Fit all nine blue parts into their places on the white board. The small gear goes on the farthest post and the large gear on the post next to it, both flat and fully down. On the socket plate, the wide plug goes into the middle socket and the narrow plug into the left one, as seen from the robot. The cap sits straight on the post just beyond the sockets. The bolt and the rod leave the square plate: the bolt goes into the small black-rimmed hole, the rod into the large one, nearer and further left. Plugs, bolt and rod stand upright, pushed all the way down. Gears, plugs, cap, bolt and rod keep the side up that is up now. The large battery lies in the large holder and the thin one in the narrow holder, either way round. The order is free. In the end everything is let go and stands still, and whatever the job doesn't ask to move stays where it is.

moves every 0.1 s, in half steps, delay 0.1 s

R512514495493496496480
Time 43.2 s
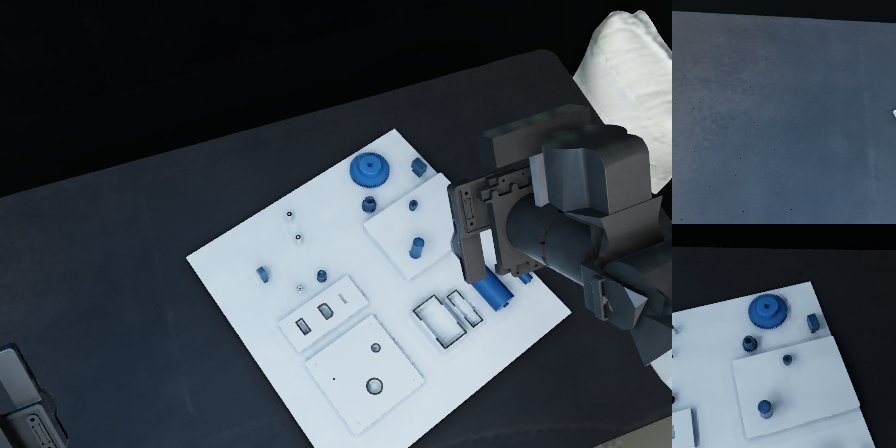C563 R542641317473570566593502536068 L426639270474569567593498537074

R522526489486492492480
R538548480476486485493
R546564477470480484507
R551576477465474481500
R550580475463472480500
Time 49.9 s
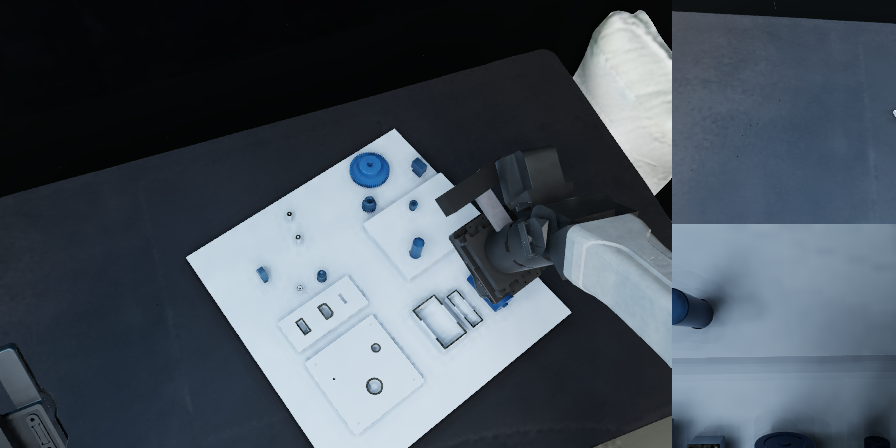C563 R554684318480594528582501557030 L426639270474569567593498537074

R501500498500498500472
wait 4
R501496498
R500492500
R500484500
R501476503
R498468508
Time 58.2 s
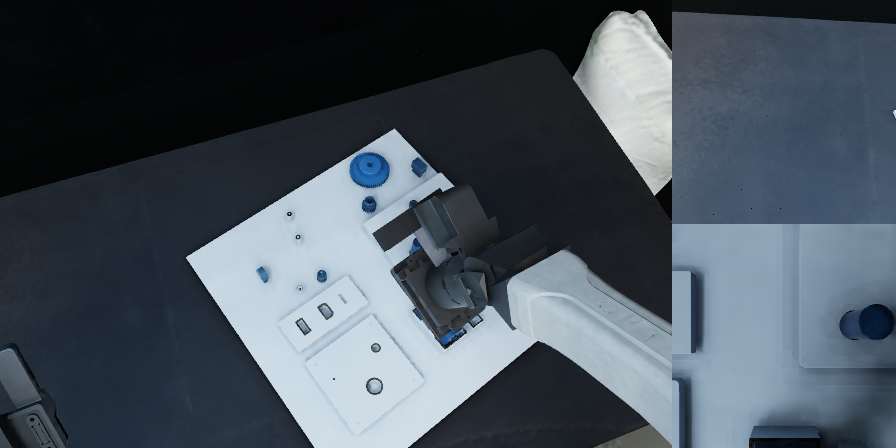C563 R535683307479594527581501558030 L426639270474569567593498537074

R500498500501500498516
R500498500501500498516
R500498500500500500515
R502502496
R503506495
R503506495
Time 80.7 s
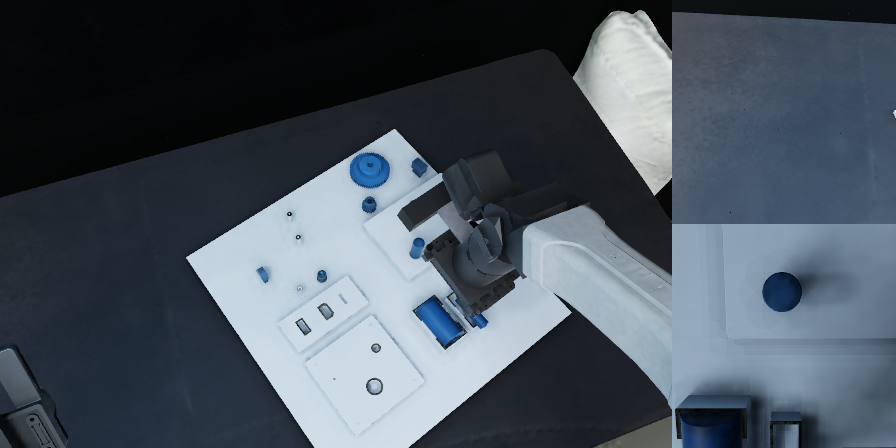C563 R546681310487598516581501558011 L426639270474569567593499537074

R500492500
R501494498
R500494500
R501494498
R501496498
hold
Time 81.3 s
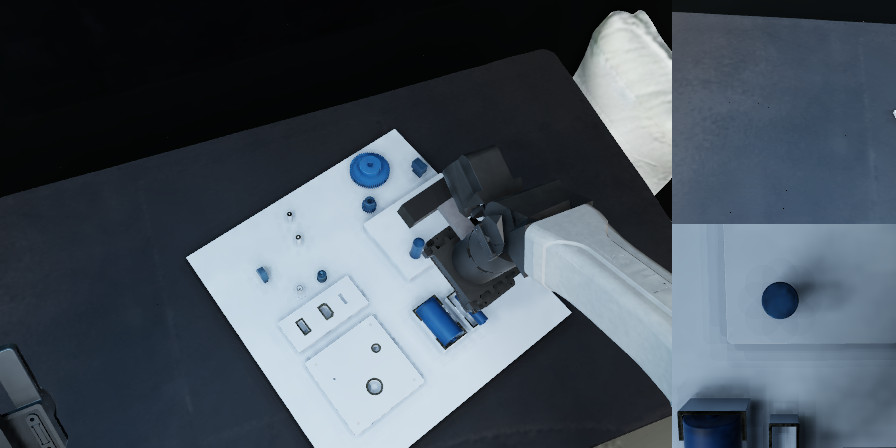C563 R546680310487598517581501558011 L426639270474569567593499537074

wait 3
R500504500
R499506502
R499510502
R498514504
R496520503
R497524501
R499526497
R501528494
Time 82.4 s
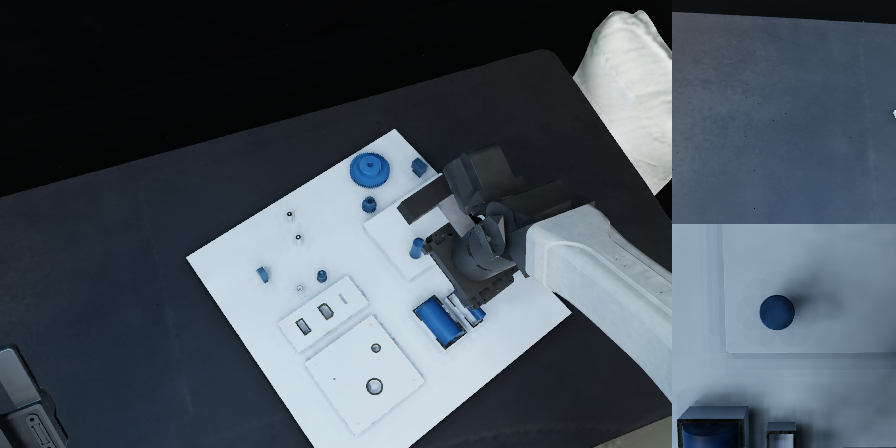C563 R545680312486597519581500558011 L426639270474569567593499537074

R501530489495500497490
R501532489493500496490
R503534486493500496490
R504536484490500497490
R502536483490500497490
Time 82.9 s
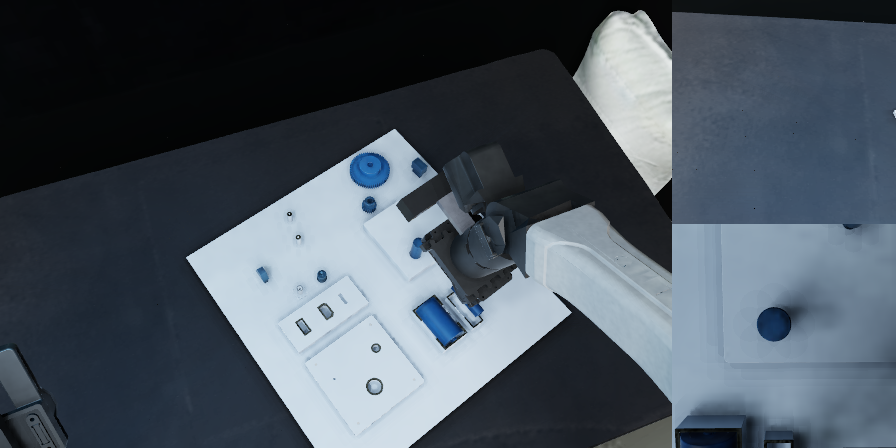C563 R545680313485597521581500558011 L426639270474569567593499537074

R500534484490500497490
R499534486492500498490
R499534486492500498490
R499534486492500498490
R500536484490500497490
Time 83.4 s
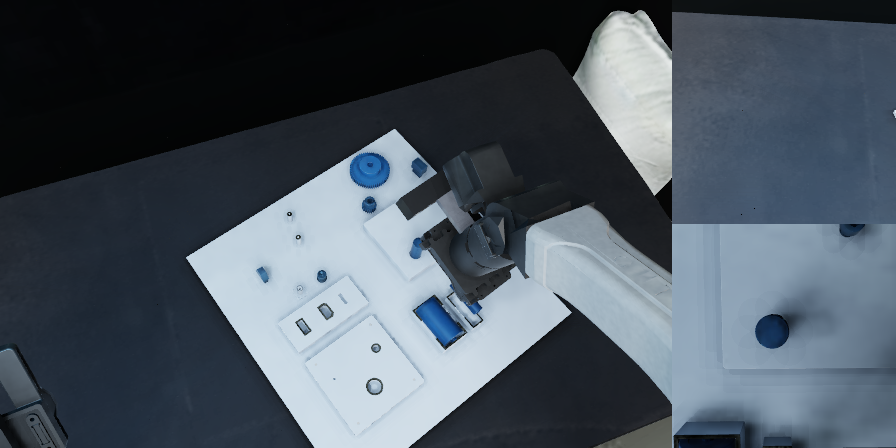C563 R544680314485596523582499558011 L426639270474569567593499537074

R500534484490500497490
R499536486489498499490
R501536485495500502490
R503536486498500504490
R507534479498500504490
R504524480500498504490
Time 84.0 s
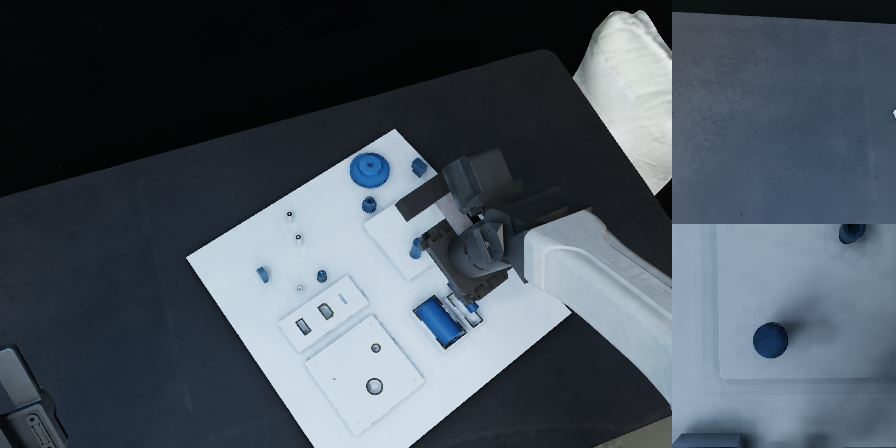C563 R544682314484596524582499558011 L426639270474569567593499537074

R502514483505498507490
R503512486506498510490
R505516482501498507490
R507518483
R504520484
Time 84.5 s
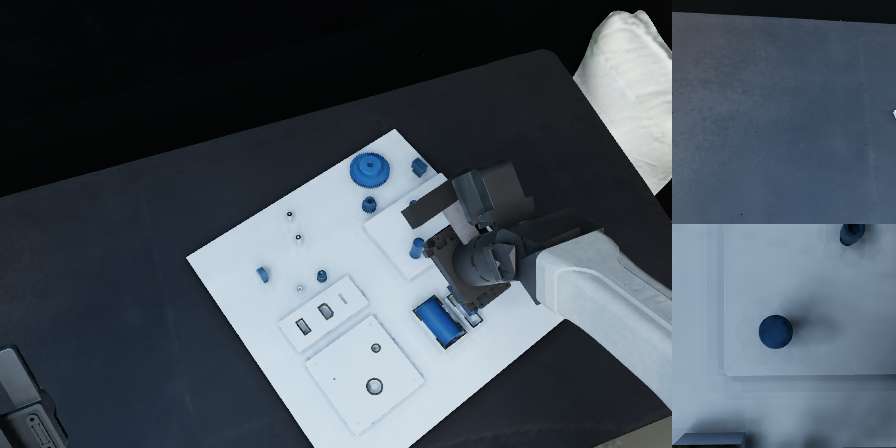C563 R544682314479593530582500558011 L426639270474569567593499537074

R505518487
R505518487
R504514488
R502508492
R502506496
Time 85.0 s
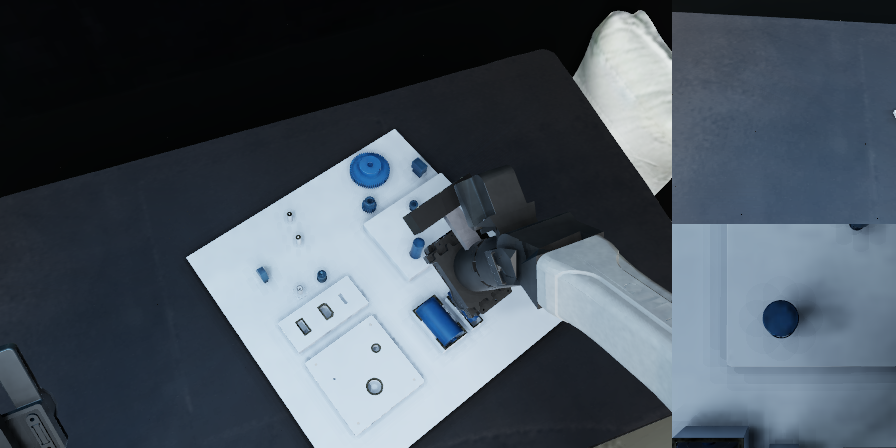C563 R544684312479593528581501558011 L426639270474569567593499537074

R502506496
R502506496
R502506496
R502504496
R502504496
R502504496
R502504496
R502504496
R502504496
R501498498
R500492500
R500488500
R500484500
R498478504
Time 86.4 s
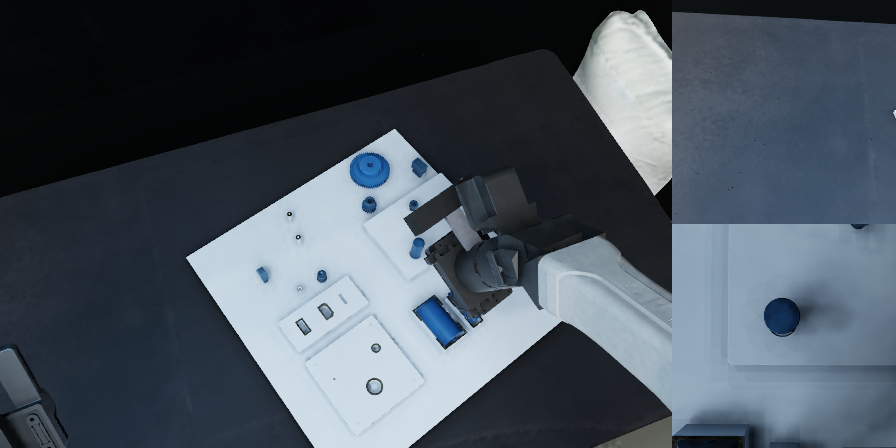C563 R545684312478594528581501559011 L426639270474569567593499537074

R496470507
R494462511
R493454512
R496456512503502499490
R497460510500502496490
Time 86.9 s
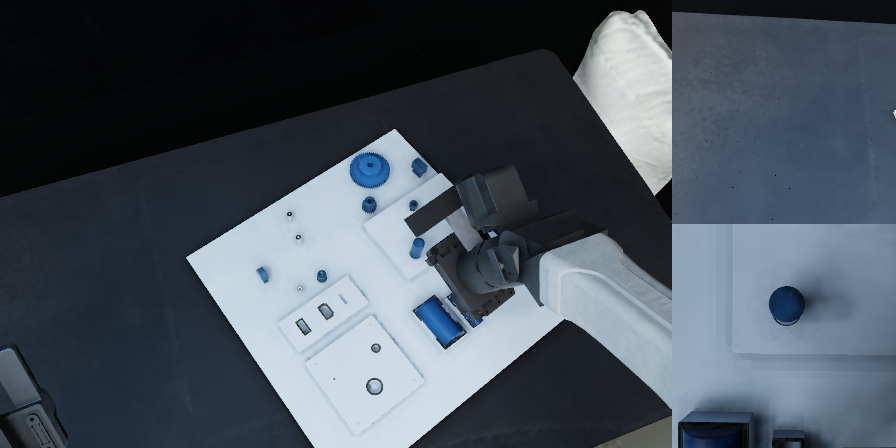C563 R545682310480595523581503559011 L426639270474569567593499537074

R498464512501502494490
R491462529505502496490
R493464530505502496490
R495472527501502494490
R495476522500502491490
